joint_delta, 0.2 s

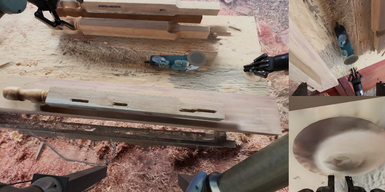R joints 50 -46 79 -98 -52 -127, 667 -540 21, 13 69 -71, -98 19 0, 16. L joints 81 -72 78 -105 -139 100, 628 198 368, -1 -75 -66, 93 -26 27, 88. Camera 224 -72 750, 33 7 -94, 8 -100 -4

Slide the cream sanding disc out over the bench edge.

R498503497502500498501
